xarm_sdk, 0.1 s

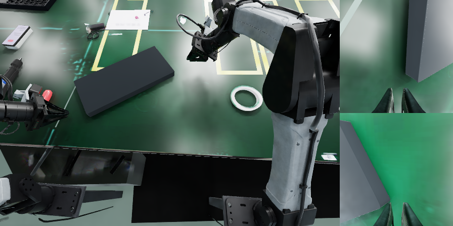R 506 -106 68, 20 57 -80, 0 -81 -58, 11. L 254 318 54, 36 -49 -79, 47 -64 61, 11. Camera 45 -69 521, 44 6 -90, 6 -100 -3
right.set_servo_cartesian([506.3, -105.8, 67.9, -144.0, -9.2, -6.9])
right.set_gripper_position(98)
left.set_servo_cartesian([253.6, 318.4, 53.8, 142.5, 0.1, 36.1])
left.set_gripper_position(94)

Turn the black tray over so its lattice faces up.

right.set_servo_cartesian([507.5, -81.8, 61.3, -139.5, -2.6, -6.8])
right.set_gripper_position(82)
left.set_servo_cartesian([264.7, 313.1, 60.3, 138.4, -1.2, 40.8])
left.set_gripper_position(82)
